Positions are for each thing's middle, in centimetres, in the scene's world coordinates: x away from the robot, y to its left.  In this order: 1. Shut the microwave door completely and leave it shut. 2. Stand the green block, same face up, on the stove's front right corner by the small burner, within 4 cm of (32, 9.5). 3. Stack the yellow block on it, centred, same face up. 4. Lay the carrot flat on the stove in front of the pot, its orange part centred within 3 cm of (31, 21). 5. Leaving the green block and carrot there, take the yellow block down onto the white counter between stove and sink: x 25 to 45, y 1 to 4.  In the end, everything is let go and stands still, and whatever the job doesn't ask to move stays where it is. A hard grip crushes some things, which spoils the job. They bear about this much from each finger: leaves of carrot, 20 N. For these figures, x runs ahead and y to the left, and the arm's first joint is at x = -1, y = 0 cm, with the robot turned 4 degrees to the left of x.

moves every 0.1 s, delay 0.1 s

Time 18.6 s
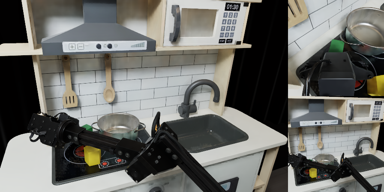C522 R458586381533562571409502540047

R500502501
hold
hold
hold
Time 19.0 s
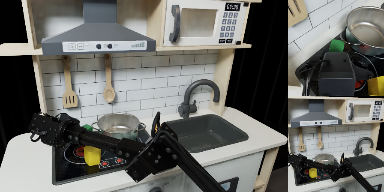C522 R458587381533562571409502540047

R500498501500500500460
R499495502500499500460
R499497502500499500467
R501498501501500500475
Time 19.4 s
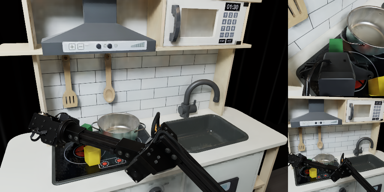C522 R458587382532563571409501540026

R501498500501500500475
R501497501500500499475
R497498492
R494498484
R493496487
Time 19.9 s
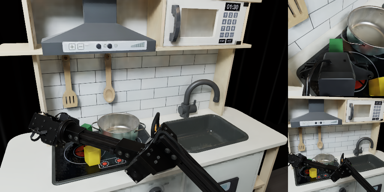C522 R458587382532563571409501540026

R495490488501499501490
R494483486
R497483487501498500490
R499486489501498499490
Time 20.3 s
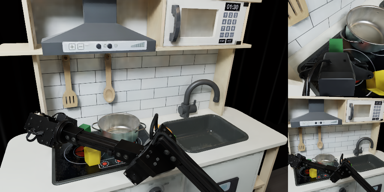C522 R457585379533563571409501541026

R501486490
R501488492501499498490
R500491494
R499495494
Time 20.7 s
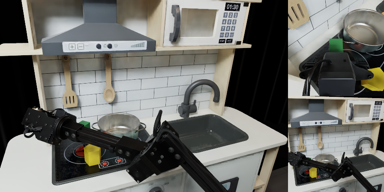C522 R458582377533563571409501541026

R498495494
R498495494
R498496495
R498495495
R499497497
R500498498
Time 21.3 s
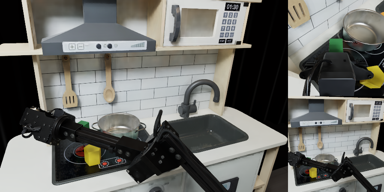C522 R457581376532563571408502540026

R501498500
hold
hold
hold
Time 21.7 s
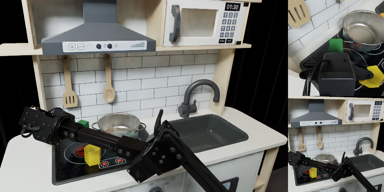C522 R457580376532562571408502540026

R506494492
R513486483500499500490
R518479479500498502490
R521476476500496503490
R521478478500496503490
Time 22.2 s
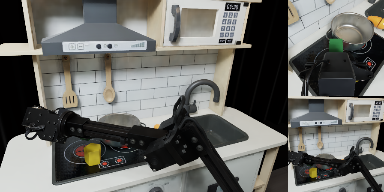C522 R466576368534561571408507538026

R525486482500495503490
R530493486499494504490
R533495488499495503490
R533498492499494503490
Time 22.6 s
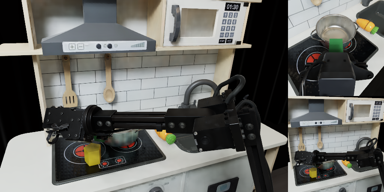C522 R478573362528562573405506531026

R533503495499492503490
R530502497500494503490
R530502502501493503490
R532507506500491503490
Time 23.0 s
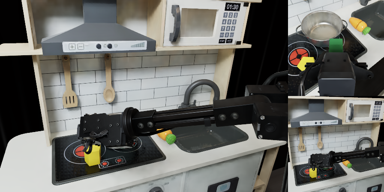C522 R488575359517563576402506517026

R526505506500496502490
R521505514500496502490
R518511518499492502490
R517508515500496501490
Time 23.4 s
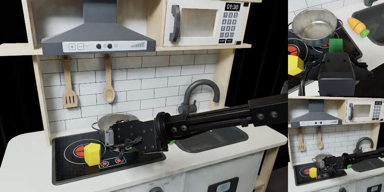C522 R497579362506564577400504505026

R513507514500497501490
R510509514499495501490
R511509514499496501490
R509509511500497501490
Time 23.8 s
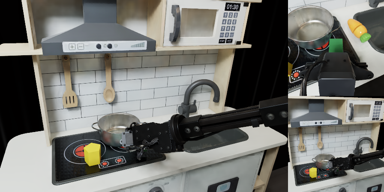C522 R500582367500564577400503498026

R506509508500498501490
R505508506500498501490
R505507505
R504508504
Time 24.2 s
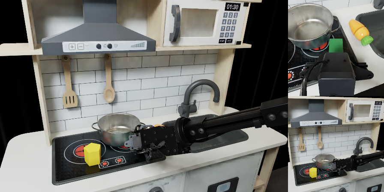C522 R501585369496563578400504492026

R503509503
R502508502
R503506502498501500515
R502505502499501500515
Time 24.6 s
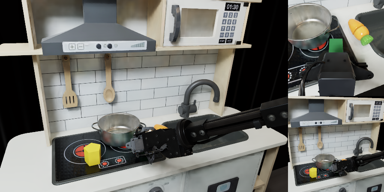C522 R501585369495562578400502492027

R502504502499502501512
R502504502
R502503502
R502503502
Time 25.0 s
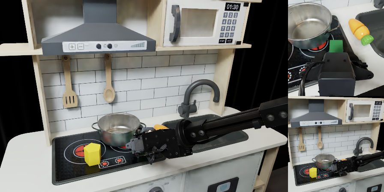C522 R502586369495562578400502492039

R502503501
hold
hold
hold
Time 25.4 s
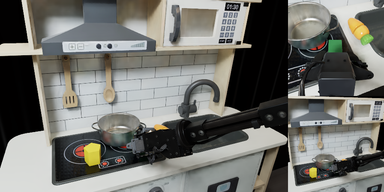C522 R502586370496563578400502493039

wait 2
R500488500
R499475499
R496466498493500501512
R494461498487500501512
R486467497484501502506
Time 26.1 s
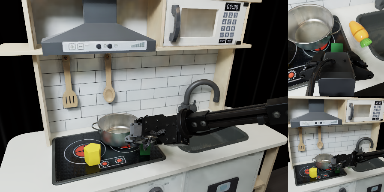C522 R500578369496572570401504490050

R480476494483502501500
R474489492483501500500
R470502490482500499500
R469508489481499498500
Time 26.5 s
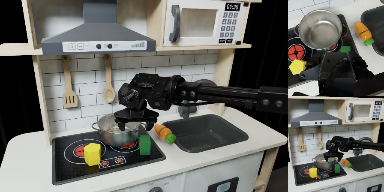C522 R492570367497586551400499494051

R469509490481498498500
R469509488481498498500
R470509488482498498500
R480507492489498499500
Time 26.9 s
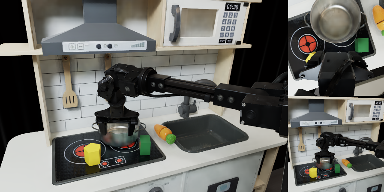C522 R483573364498595530400499495051

R484507492491498499500
R483506491489498499500
R482506491489497499500
R486505492491498499500
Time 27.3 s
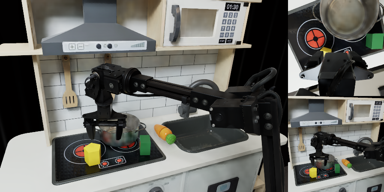C522 R476575362499599514400500495051

R488504493493498499500
R490503493494498499500
R490503493494498500500
R493502494496498500500
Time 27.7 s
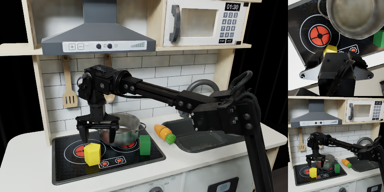C522 R473577361500600507400500495051

R493501494496498500500
R492501494495498500500
R492502493495497500500
R495501494496498500500
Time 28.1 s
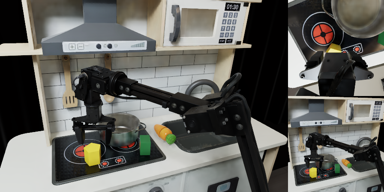C522 R470578361500600502400500495051

R497499495
R497498496
R497498496
R498498496
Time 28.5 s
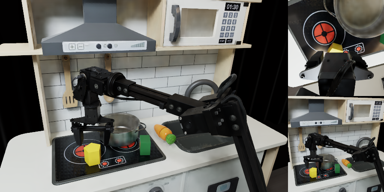C522 R470578360500600500400500495051

R499499497
R498499497
R499499498
R499499498
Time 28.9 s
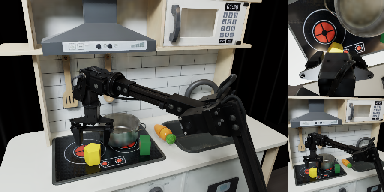C522 R470578360500600500400500494051

hold
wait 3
R500508499
R499515499501500499500
R500519498
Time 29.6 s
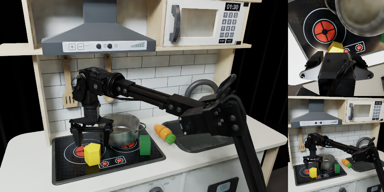C522 R470580359501600499400501494051

R499520499
R501519500502501499500
R501516501
R501510500501501499460
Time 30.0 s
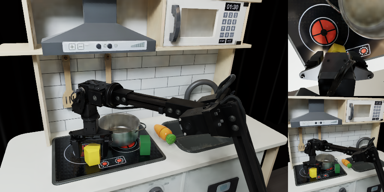C522 R469587358500600499400500493051

R500505501501501499460
R500503501501501500462
R500503501501501500463
R500503502501501499463
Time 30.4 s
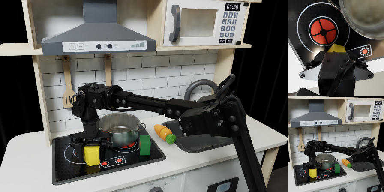C522 R469587358500600499400500493038

R500503502
R500495501
R500487501501500501490
R501482501
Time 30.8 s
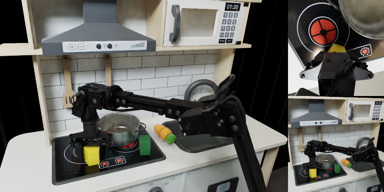C522 R469587358500600499400500494038

R500476501
R500483501
R501493501
R502497501
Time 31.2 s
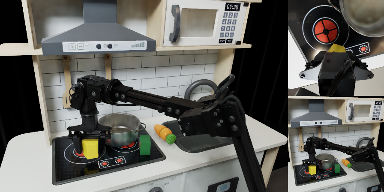C522 R468583358500600499400500494038

R502497501
R502497501
R501496501
R501498500
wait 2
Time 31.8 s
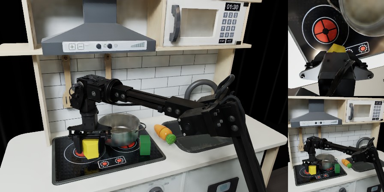C522 R469582358500600499400500494038

hold
R512492503501499500490
R523485505501497500490
R530480508501495501490
R533480510500495501490
R532483512500497500490
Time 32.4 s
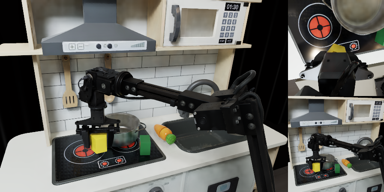C522 R477576359500600500401500484038

R532485513500496501490
R534487515500493501490
R527491512500496500490
R527496513500497500490
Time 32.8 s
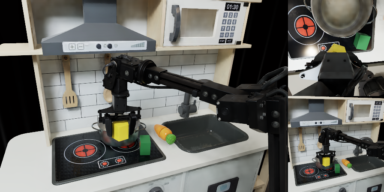C522 R488571363499600501403499475038

R528499514500494500490
R522499512
R518502511501498500490
R517506510500495500490
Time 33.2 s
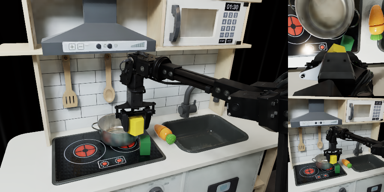C522 R495571366501600500405500468038

R517506510500497500490
R510503508
R507505505500500501490
R505508504501498501490
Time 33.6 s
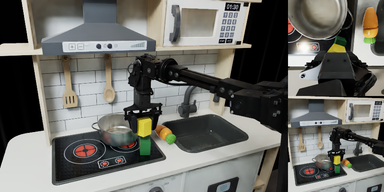C522 R500573368502600499407501463038

R506508505500498500490
R506506504500498500490
R505505504
R503506503
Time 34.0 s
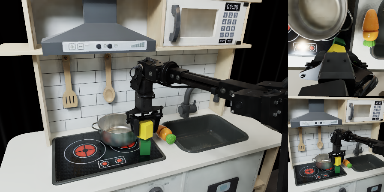C522 R501575369501600499409501459038

R503507503
R503508503
R503505503
R503503503
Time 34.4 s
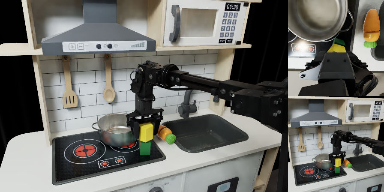C522 R501577369501600499409501459038

R503502503
R503502503
R503502502
R503502502
R502501502
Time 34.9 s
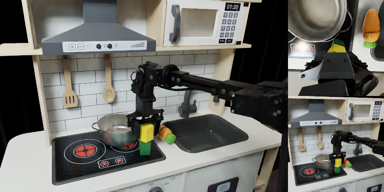C522 R501577369501600499409501460038

hold
hold
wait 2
R500501500500500500514
R500501500500500500514
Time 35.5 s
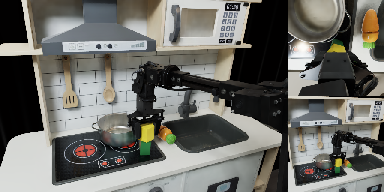C522 R502577370501600499408501460039

R500500500500500500512
R500499500
R500492500
R500483500
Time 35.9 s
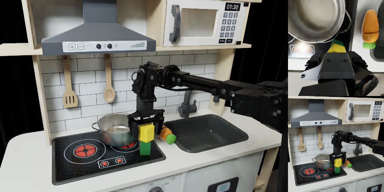C522 R502577370501600500408501460051

R501478501500497501500
R502477502500494501500
R512480509500494501500
R520483516499495501500
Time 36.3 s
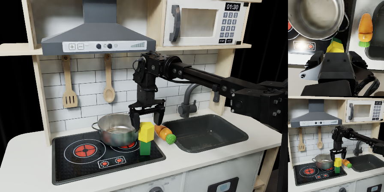C522 R503570371501600500411500454051

R527494521499498501500
R527504523499498501500
R517505514
R510512513
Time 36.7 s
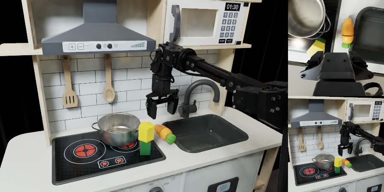C522 R514567379501600500414500449051

R507517514499498501500
R505515511
R502514508
R500515508499499501500
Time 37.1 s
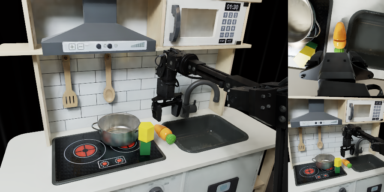C522 R516572384500600500415500448051

R499514507
R499513505
R499511504
R499509503498499501500
